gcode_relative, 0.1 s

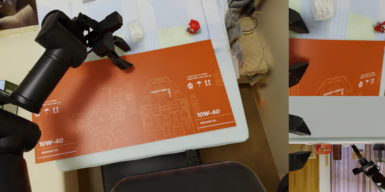R 88 -141 2, 100 0 0, 0 0 100, 39. L 489 33 21, -11 -53 -84, -99 0 14, 70. Camera 170 20 774, 20 -3 -98, -16 -99 0

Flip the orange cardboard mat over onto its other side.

T1 G91 G1 X0.0 Y0.0 Z0.0 A0.0 B0.0 C0.0 S38.8
T2 G91 G1 X0.5 Y-0.1 Z-1.8
